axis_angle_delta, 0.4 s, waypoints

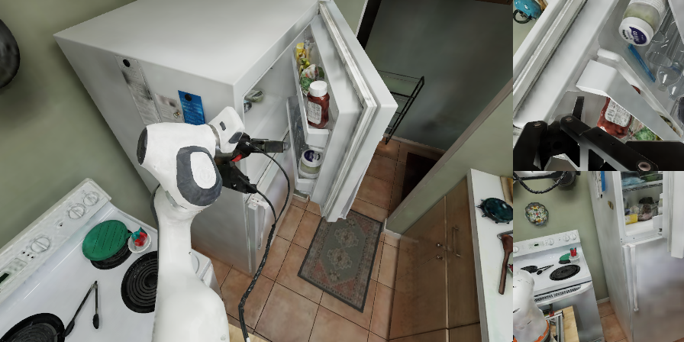R 128 -498 601, -51 -73 -46, 83 -29 -47, 88. Camera -2 -45 1056, 24 -59 -77, -93 -38 1

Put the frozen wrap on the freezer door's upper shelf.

position: 12.4 8.0 -10.2; rotation: 0.66 -0.61 -0.44 16.2; gripper: 8.8
